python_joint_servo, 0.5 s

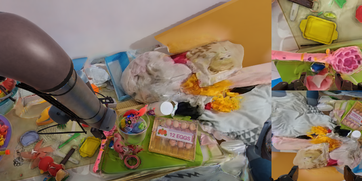R joints 45 -127 110 -95 -70 -42, 374 -478 636, 49 -1 -87, -2 100 -2, 88. L joints 55 -58 123 -159 -105 75, 456 184 132, -9 -25 -96, 94 -33 0, 60. Camera -198 194 964, 72 -16 -67, -22 -97 0
right.servo_j([0.784, -2.222, 1.919, -1.655, -1.227, -0.726])
right.gripper.move(0.088)
left.servo_j([0.962, -1.016, 2.140, -2.768, -1.826, 1.308])
left.gripper.move(0.060)

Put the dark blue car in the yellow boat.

left.servo_j([0.949, -1.020, 2.155, -2.785, -1.829, 1.277])
